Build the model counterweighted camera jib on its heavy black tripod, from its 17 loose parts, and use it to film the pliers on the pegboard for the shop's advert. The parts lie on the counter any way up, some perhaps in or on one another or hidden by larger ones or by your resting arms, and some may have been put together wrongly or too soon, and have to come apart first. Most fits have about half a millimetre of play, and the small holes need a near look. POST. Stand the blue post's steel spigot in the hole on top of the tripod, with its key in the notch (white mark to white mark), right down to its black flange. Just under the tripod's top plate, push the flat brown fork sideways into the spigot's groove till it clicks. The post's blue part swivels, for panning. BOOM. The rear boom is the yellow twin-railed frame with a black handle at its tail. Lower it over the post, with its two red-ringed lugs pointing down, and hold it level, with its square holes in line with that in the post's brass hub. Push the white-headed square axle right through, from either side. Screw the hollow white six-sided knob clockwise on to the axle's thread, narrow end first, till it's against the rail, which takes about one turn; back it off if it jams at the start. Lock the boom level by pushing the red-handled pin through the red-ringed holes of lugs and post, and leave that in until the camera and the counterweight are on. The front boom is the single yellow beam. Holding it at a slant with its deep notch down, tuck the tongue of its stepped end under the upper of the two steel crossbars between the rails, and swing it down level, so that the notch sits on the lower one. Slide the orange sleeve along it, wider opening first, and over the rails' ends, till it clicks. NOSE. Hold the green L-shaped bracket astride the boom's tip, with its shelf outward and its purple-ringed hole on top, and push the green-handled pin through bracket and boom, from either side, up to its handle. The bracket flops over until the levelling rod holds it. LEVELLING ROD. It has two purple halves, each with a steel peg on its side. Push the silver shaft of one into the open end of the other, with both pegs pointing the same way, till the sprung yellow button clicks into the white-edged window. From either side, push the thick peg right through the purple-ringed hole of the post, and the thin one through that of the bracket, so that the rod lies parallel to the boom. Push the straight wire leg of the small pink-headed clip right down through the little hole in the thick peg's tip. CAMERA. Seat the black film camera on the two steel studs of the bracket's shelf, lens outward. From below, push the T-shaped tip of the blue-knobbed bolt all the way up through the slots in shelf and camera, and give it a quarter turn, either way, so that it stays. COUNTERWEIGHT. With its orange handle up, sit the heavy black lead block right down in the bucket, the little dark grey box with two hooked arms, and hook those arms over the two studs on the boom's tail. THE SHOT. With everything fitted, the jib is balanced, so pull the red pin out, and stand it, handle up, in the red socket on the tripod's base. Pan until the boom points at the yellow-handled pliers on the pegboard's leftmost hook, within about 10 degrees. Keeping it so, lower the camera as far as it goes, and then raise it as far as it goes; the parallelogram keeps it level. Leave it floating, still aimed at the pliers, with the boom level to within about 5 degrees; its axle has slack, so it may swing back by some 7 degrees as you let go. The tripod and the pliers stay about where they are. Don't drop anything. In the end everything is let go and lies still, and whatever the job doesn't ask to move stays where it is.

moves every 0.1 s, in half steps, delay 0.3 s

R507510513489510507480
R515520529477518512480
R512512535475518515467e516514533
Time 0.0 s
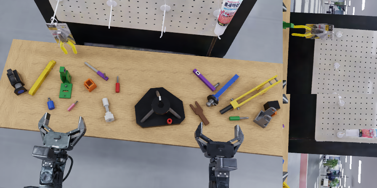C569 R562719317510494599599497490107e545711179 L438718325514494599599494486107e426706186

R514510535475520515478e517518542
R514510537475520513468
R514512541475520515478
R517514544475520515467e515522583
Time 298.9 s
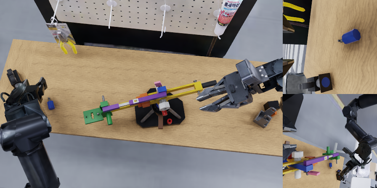C569 R540686316419556482478501598023e615656246 L403731354491563577401503486049e433714244

L449532513494478499500
L469518509496486500500
L477512509498490500500
L475516509498488498500
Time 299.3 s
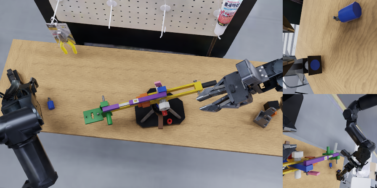C569 R540686316419556482478501598023e615656246 L392738356479567571405502470049e432713248

L475516507498488498500
L481510506498492498500
L487508505498494500500
L487506505500494500500
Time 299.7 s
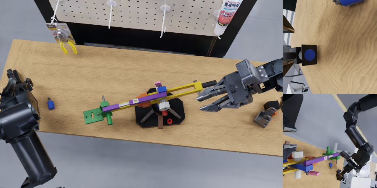C569 R540686316419556482478501598023e615656246 L385743357471569566409500459049e432712252

L488506505500494500500
L488506505500494500500
L490504505500496498500
L490504505498496498500
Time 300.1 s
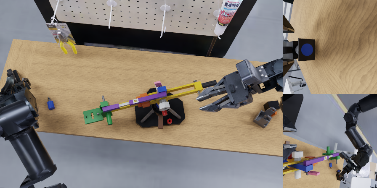C569 R540686316419556482478501598023e615656246 L381745358467570564411500454049e432711254

L494500505
L496498502
hold
hold
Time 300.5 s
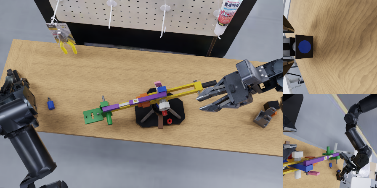C569 R540686316419556482478501598023e615656246 L380747358466571562413500451049e432710255

hold
hold
hold
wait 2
L494514515500500500506
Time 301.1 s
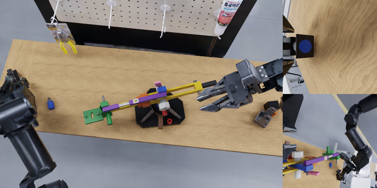C569 R540686316419556482478501598023e615656246 L379747358465571562413500451049e432710255

L485532528502500500506
L485532526
L488526519e511488527
L492516519e517486526
L504516520
L501508510500500500460
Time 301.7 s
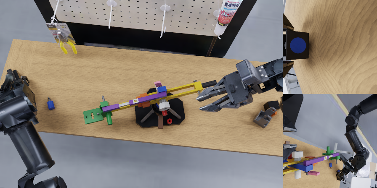C569 R540686316419556482478501598023e615656246 L376752362465570562413499451054e431709258

L500502502500500500460
L500498502500500500460
L500498502500500500463
L500498502500500500463
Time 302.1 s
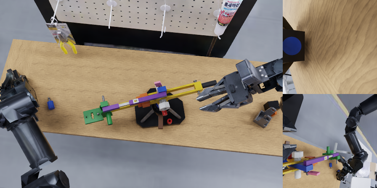C569 R540686316419556482478501598023e615656246 L375755365465571562413500451041e432707261

L500498502500500500463
L500488502
L500480502
L498468504
L498462504
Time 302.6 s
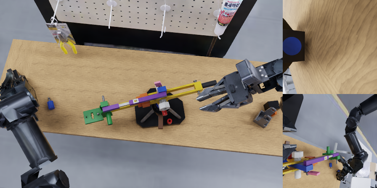C569 R540686316419556482478501598023e615656246 L376755365466571561413500451038e432707262

L498450504
L501442506
L499458508
L499482506
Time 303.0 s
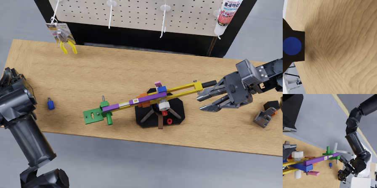C569 R540686316419556482478501598023e615656246 L375750364466572561413500451038e432706262

hold
hold
hold
hold
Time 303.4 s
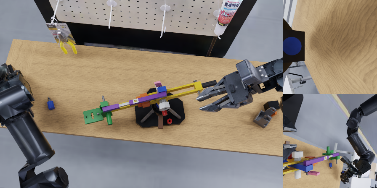C569 R540686316419556482478501598023e615656246 L375744365465571562413500451038e431706263

hold
L527470487502518502490
L552444474502534500490
L555434466502538504490
L553436464500538504490
L555438464500538504490e456506468
L553436464502538504490e455502473
L561440465502540502490
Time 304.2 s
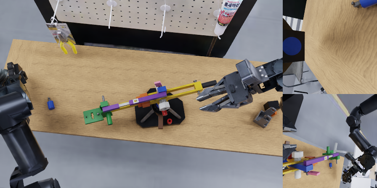C569 R540686316419556482478501598023e615656246 L386733360482570569404502473038e425709256

L553440464500538504490
L556448464500538502490e489498495
L573450466500542500490
L561456467500538502490
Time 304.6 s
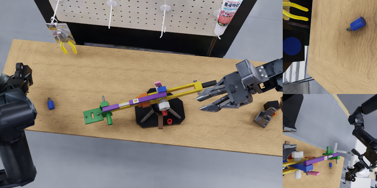C569 R540686316419556482478501598023e615656246 L398720353501569572400501501038e416709251

L553466466500536502490
L530480479500522502490
L532484479502524502490
L551480470502534500490
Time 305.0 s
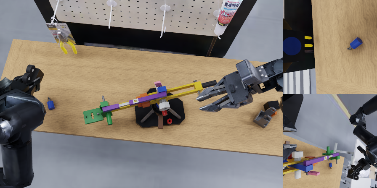C569 R540686316419556482478501598023e615656246 L412710346523569569405502530038e411708249

L530488479500520502490e460486486
L530492479500522502490e460486484
L545488467502534502490
L555494464502538500490
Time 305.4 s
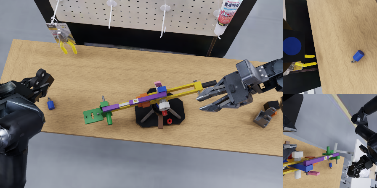C569 R540686316419556482478501598023e615656246 L420706341536568564412501548038e406707246

L555500464500538500490
L555504464500536500490e474490481
L555508464500536500490e470488479
L551510464502538502490
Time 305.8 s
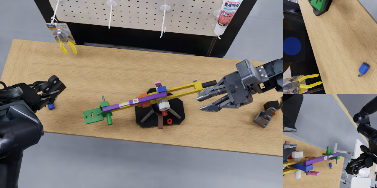C569 R540686316419556482478501598023e615656246 L431704334551568553427500569038e400705242

L553514464502538502490
L556516462500538500490
L551514466498534500490e484490498
L532510480498520500490e482488502
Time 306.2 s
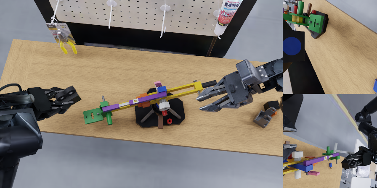C569 R540686316419556482478501598023e615656246 L443706327564567538450499586038e396704239

L521514488500516502490
L523518488502516500490
L523520486500514500490
L513512491498508500490
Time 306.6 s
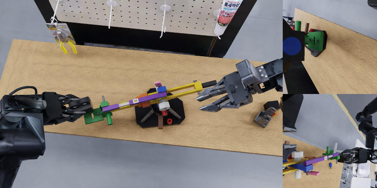C569 R540686316419556482478501598023e615656246 L453708321570567523469499595038e395703238

L506514497
L500516502
L500518500
L502516500
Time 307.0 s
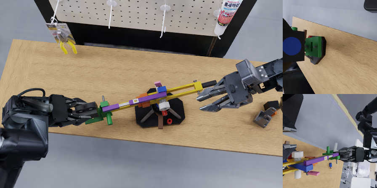C569 R540686316419556482478501598023e615656246 L456711319572568518477499597038e395703237

L502516500
L502516500
L500516502
L500508502
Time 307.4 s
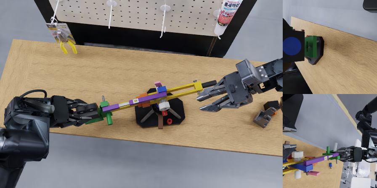C569 R540686316419556482478501598023e615656246 L456714319572568518477499597038e395704236

hold
hold
hold
L500504500
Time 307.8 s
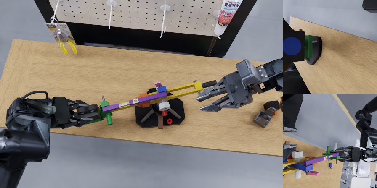C569 R540686316419556482478501598023e615656246 L456716319572568517477499597038e395704235

L500506502
L500508502
L500508500
L500508500
L500508500
L500508500
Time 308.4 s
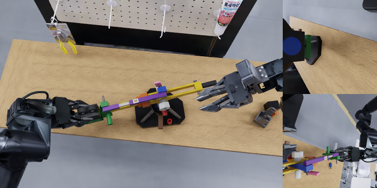C569 R540686316419556482478501598023e615656246 L456717319572568518477499597038e396704235

L500510500
L500510500
L500508500
L500504500
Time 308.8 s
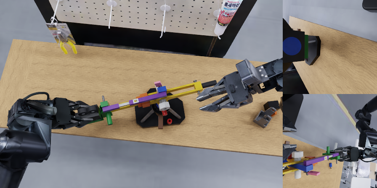C569 R540686316419556482478501598023e615656246 L456719319572568518477499597038e396705234

hold
hold
hold
L498502516500508498490
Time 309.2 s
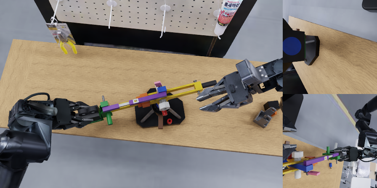C569 R540686316419556482478501598023e615656246 L456720319572568518477499597038e396705234

L497502530500514498490
L495500533500514500490
L498498518500508502490
L498498514500506500490
L498500514500508500490
L498500516500508500490
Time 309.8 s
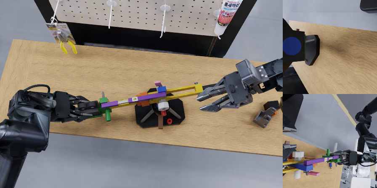C569 R540686316419556482478501598023e615656246 L456720323573567512485499599038e396704239

L498500514500508500490
L498500514500506500490
L498500514500506500490
L499500512
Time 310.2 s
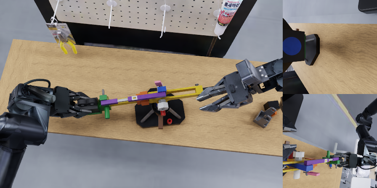C569 R540686316419556482478501598023e615656246 L455720326574567509489499599038e395702242

L499500506
hold
hold
hold
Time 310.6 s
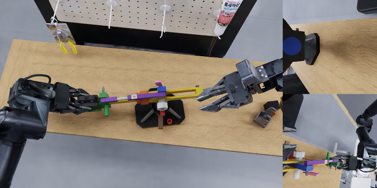C569 R540686316419556482478501598023e615656246 L455720329574567506493498600038e395701246

L500500500498502500514
L500500500498502500512
L500500500500500500510
hold
hold
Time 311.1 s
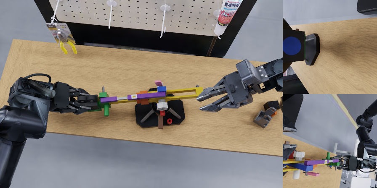C569 R540686316419556482478501598023e615656246 L455720329574567505494499600042e395701246

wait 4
L490490499
L480480498
L466470500500500502500
L460464498502502504500
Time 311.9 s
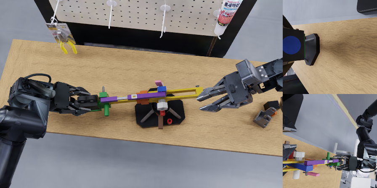C569 R540686316419556482478501598023e615656246 L455720329574567505494499600048e395701246

L454452505511510511500
L453444509520516516500
L455446513524520522493
L463454510522520522493
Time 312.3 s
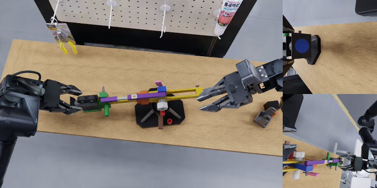C569 R540686316419556482478501598023e615656246 L448713328573568504496497600048e391698246

L467462510520522522492
L469468509520522522495
L467482512518524522495
L467492510518524522500
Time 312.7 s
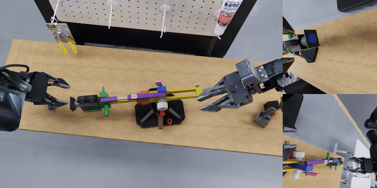C569 R540686316419556482478501598023e615656246 L440703330564577506513481597042e381687249

L465502510514524523500
L465510512514524523500
L465522512512526523500
L467532510510526523500
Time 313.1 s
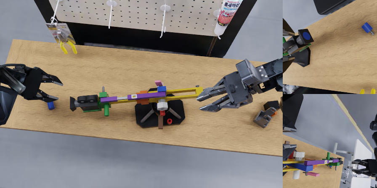C569 R540686316419556482478501598023e615656246 L434700332552585508534471590037e376678251

L467542510509526523500
L467548510507526523500
L467556510505526524500e500480520
L469562511504526522500e502484522
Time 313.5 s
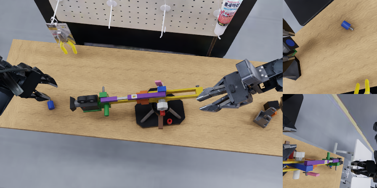C569 R540686316419556482478501598023e615656246 L428705334539592507556470578037e374673253

L479538508503516514500
L483540508501514512500
L479558508502520516500
L484556504498516514500e509490523
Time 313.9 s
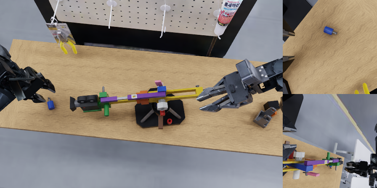C569 R540686316419556482478501598023e615656246 L422717335526597505573477564037e374671257

L487554505499516512500e509486525
L475554509500520516500
L481556508499518514500
L495534507499510508500
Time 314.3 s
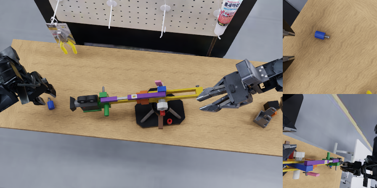C569 R540686316419556482478501598023e615656246 L419728336517599502583485554037e377671260

L494526505499506506500e504488516
L492530505501510506500e504484516
L484526504501510510500
L488520505501506506500
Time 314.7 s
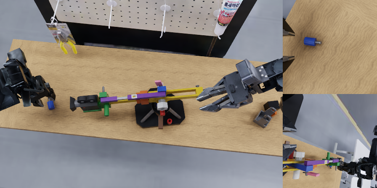C569 R540686316419556482478501598023e615656246 L416737337509600501589492544037e380672264

L496518502498506504500
L496516502498504504500
L498514502500504504500e503490510
L496514502500504504500e501488510
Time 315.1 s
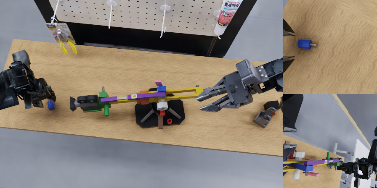C569 R540686316419556482478501598023e615656246 L414742338505600501592495539037e380671266

L490512503501504506500
L494510505
L500506502
hold
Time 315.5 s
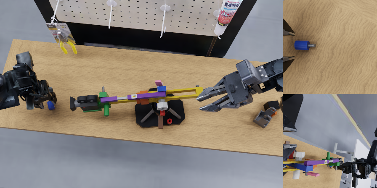C569 R540686316419556482478501598023e615656246 L413745338502600500593498536037e381670268

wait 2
L500524500
L502546500
L502548496
L502538496
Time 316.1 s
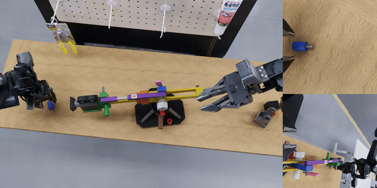C569 R540686316419556482478501598023e615656246 L412747339501600501594499535037e382670269

L500530498
L500526498
L500514498498500500463
L502506496498500500463
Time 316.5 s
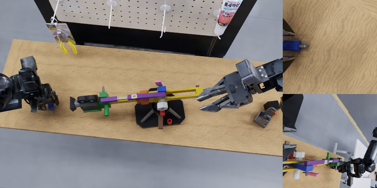C569 R540686316419556482478501598023e615656246 L412755339501600501594499535037e385673270

L502500498500500500476
L500500500500500500479
L498500500500500500479
L498500500500500500479
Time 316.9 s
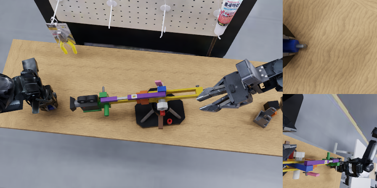C569 R540686316419556482478501598023e615656246 L413757338501600500594499535022e386674270

L500490500
L500482500
L498472502
L496466502
L496456502
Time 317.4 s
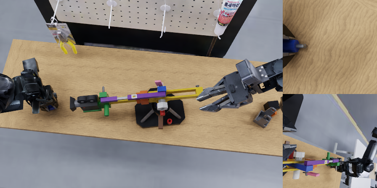C569 R540686316419556482478501598023e615656246 L413757338501600500594499535022e386674270

L498446502
L498464504
L496488504
hold
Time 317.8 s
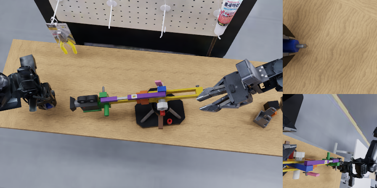C569 R540686316419556482478501598023e615656246 L413749338501600499594499535022e383671269

hold
hold
hold
hold
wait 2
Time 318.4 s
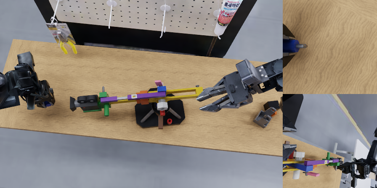C569 R540686316419556482478501598023e615656246 L413746338501600500594499535022e382670268

L515500486517500504490
L529500471533502507490
L539502450533510507490
L536506446533508509490
L539504448535508506490
L540506443533508507490
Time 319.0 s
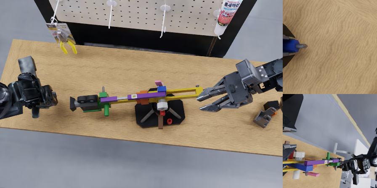C569 R540686316419556482478501598023e615656246 L416746336498599517594496535022e376668261

L539508448531506507490
L543510449531508507490
L542510457533508507490
L542512459531506505490
